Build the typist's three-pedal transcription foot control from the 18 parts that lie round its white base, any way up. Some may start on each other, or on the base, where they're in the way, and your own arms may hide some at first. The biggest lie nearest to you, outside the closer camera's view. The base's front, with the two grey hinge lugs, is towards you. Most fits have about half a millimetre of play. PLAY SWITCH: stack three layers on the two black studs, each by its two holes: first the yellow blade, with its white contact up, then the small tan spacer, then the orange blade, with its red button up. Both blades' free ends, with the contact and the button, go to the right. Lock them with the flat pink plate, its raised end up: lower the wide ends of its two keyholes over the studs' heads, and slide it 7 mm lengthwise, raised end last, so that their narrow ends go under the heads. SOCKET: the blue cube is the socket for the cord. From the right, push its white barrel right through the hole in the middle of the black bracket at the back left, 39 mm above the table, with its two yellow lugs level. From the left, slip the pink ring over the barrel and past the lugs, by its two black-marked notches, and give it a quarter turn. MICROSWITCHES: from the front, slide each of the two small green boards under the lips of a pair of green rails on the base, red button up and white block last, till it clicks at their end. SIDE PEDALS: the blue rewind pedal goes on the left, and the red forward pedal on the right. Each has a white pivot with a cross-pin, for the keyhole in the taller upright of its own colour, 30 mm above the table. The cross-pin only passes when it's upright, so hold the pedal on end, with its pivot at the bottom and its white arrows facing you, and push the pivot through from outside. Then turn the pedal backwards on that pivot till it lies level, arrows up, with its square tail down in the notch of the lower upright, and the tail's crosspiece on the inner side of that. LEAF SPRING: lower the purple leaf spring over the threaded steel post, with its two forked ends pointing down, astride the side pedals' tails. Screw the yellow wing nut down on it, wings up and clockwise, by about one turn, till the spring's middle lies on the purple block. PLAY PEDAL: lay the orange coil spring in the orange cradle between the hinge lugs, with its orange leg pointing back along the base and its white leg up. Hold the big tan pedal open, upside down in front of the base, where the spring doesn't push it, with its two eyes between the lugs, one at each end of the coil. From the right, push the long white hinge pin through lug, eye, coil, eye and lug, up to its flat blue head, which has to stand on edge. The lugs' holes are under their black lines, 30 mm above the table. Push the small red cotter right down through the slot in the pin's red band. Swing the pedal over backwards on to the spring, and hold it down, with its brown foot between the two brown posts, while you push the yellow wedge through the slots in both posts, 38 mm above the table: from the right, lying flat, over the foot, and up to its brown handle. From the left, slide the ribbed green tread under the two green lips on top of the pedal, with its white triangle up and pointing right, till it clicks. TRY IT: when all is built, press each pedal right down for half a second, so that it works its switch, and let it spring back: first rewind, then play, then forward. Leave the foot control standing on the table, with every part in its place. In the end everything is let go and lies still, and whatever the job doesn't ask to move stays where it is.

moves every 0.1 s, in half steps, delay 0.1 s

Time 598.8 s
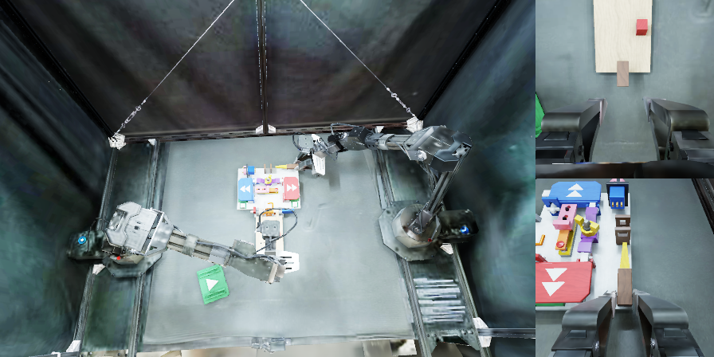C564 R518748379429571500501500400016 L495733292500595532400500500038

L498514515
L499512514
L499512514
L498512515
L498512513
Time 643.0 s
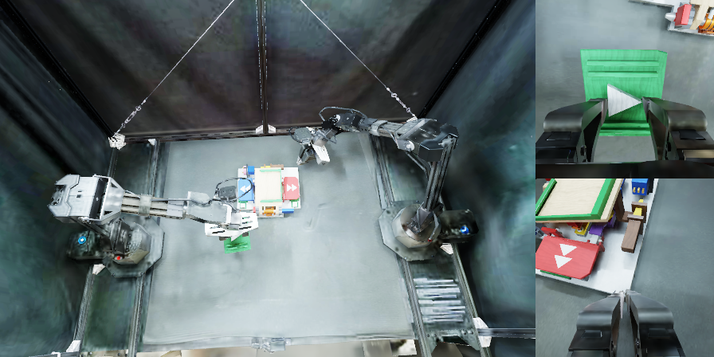C564 R521748381441576474527489404000 L469737315501600510401503486035

R504518486 L518478586507506502490
R504518486 L515476586507506502490
R502516487 L511476587507506502490
R502516487 L508476587507506502490
R502516487 L504476588507506502490
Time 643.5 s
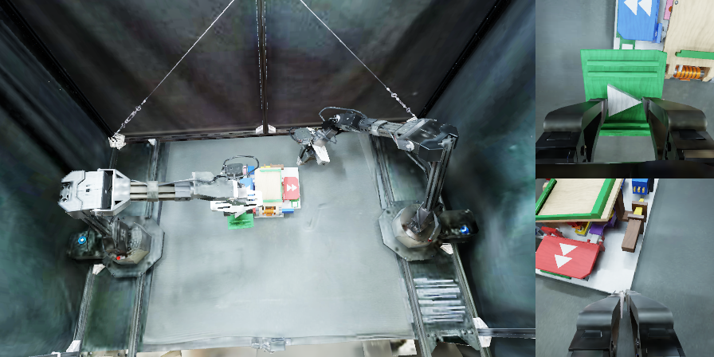C564 R521748381441576474527489404000 L471733332499599514400500492035

R501516486 L501478588507506502490
R502516487 L496480589507506505490
R502516487 L495482585507506505490
R502516487 L498486558504504502490
R502516487 L499504544
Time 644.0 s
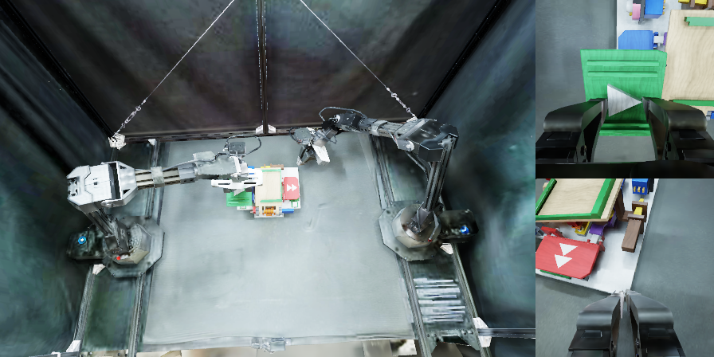C564 R521748381441576474527489404000 L470730350496598518400497497035

R502516487 L501518534504502499490
R502512490 L501526534
R502508493 L497522527
R503508495 L501520516
R502506496 L507518510
